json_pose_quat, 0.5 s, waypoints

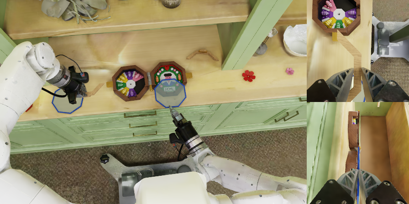R 418 -85 231, 91 42 0, 0 0 100, 3. L 488 271 328, 0 -26 -97, -100 -2 0, 14. Camera 89 35 1233, 34 -4 -94, -11 -99 0
{"right": {"position": [0.418, -0.085, 0.231], "rotation": [0.382, 0.381, 0.594, 0.597], "gripper": 0.003}, "left": {"position": [0.488, 0.271, 0.328], "rotation": [0.091, 0.707, -0.695, 0.093], "gripper": 0.014}}

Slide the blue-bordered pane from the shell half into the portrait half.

{"right": {"position": [0.435, -0.087, 0.228], "rotation": [0.384, 0.384, 0.592, 0.596], "gripper": 0.000}, "left": {"gripper": 0.000}}
